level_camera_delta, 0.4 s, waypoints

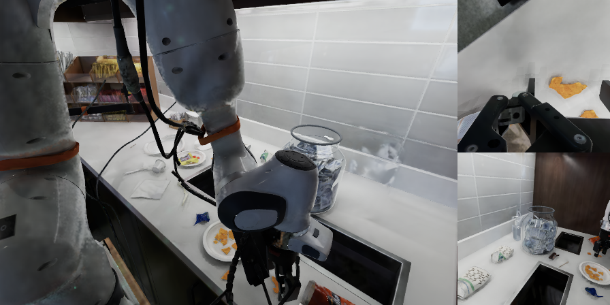R 110 533 324, 0 100 0, -22 0 98, 72. Camera 550, 0 48 88, 100 1 0

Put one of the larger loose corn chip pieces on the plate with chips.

R502505504500500500483
